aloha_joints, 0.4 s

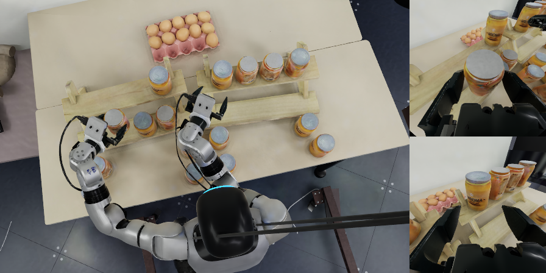R joints -71 26 -3 13 7 44 -78, 395 -45 196, 79 -55 -27, -57 -82 0, 74. L joints -47 63 7 14 -28 45 -58, 366 252 189, 71 -55 -44, -62 -79 0, 64. Camera 12 48 1270, 24 -4 -97, -17 -99 0
[-0.818, 1.105, 0.116, 0.250, -0.489, 0.782, -1.018, 0.78, -1.231, 0.461, -0.055, 0.223, 0.114, 0.764, -1.363, 0.91]

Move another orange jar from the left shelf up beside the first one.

[-0.869, 1.136, 0.117, 0.249, -0.506, 0.837, -1.041, 0.27, -1.231, 0.461, -0.055, 0.223, 0.114, 0.764, -1.363, 0.91]
